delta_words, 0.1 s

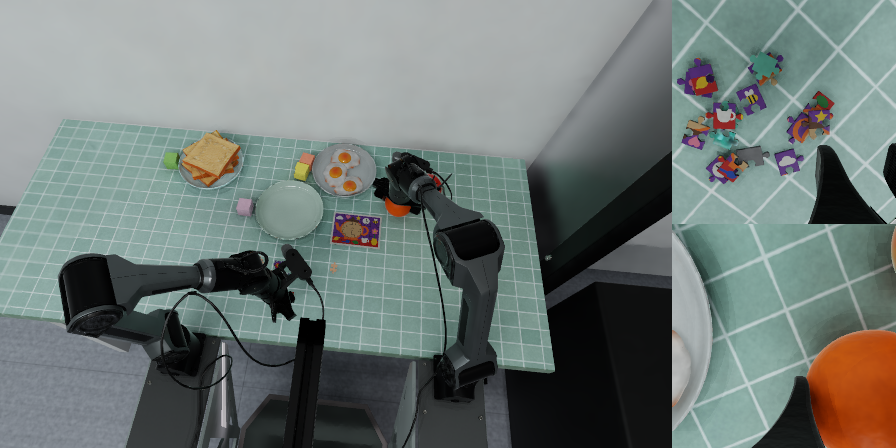R 183 932 555, 11 97 22, 88 0 -47, 71. L -107 919 292, 16 98 12, 59 0 -81, 31. Camera 979, 2 89 46, 100 -2 0

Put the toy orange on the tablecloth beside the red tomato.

R right 3 down 5 tipaway 0 close 5 L right 0 tipaway 0 close 1
